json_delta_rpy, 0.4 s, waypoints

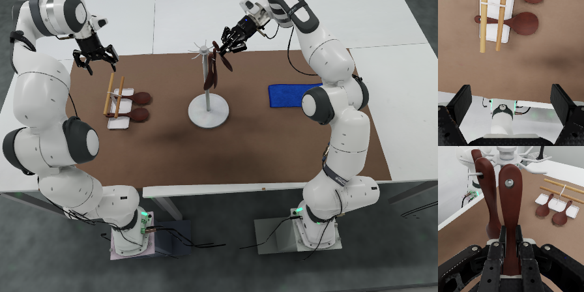R 565 -26 352, -51 76 -40, 83 56 1, 15. L 487 443 345, -20 -2 -98, 15 -99 -1, 88. Camera -240 -7 1156, 43 1 -90, -3 -100 -2

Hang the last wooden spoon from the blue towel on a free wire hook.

{"right": {"position": {"x": -4.4, "y": 6.6, "z": -1.0}, "rotation": {"roll": 0.3, "pitch": 0.2, "yaw": 0.0}, "grip": 0.00}}
